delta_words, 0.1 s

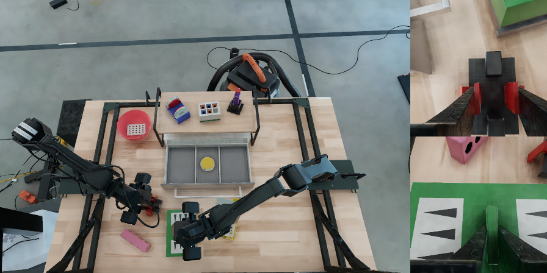R -111 952 70, -60 80 -2, -5 -1 100, 8. L -245 969 177, 46 88 -11, -22 -1 -97, 34. Camera 1029, -2 90 43, 100 3 0

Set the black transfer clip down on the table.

R left 1 down 5 away 1 cw 1 close 8 L right 0 close 34
